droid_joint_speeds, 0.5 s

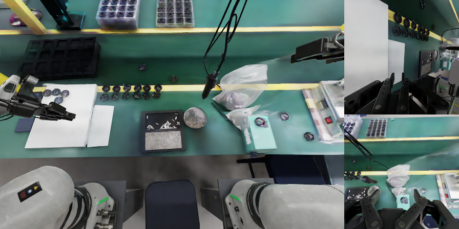R joints -3 -65 -9 -163 -5 127 -6, 346 -367 397, 49 0 -87, -2 -100 -1, 89. L joints 37 1 1 -150 -37 119 62, 319 401 117, 3 -65 -76, 4 -76 65, 24. Camera 63 -7 698, 41 -1 -91, -2 -100 1

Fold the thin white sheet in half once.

done
